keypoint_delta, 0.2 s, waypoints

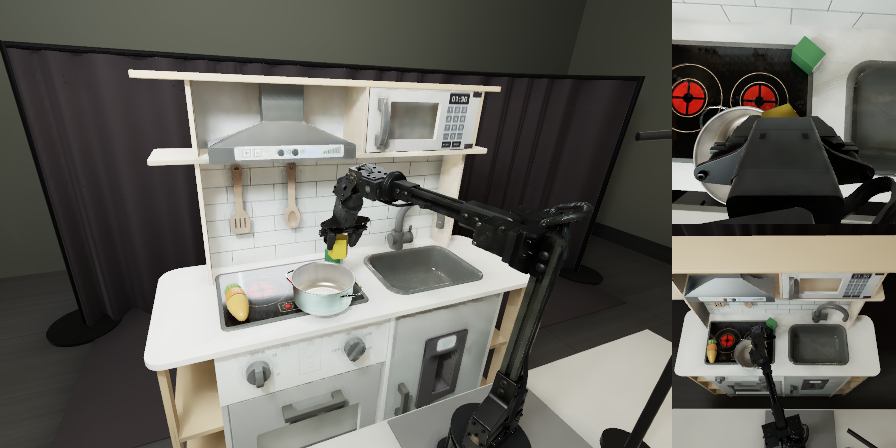R 18 276 600, -17 92 36, 91 1 41, 37. Camera 443, 1 37 93, 100 -3 0

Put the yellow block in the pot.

R480501471528499512458498484
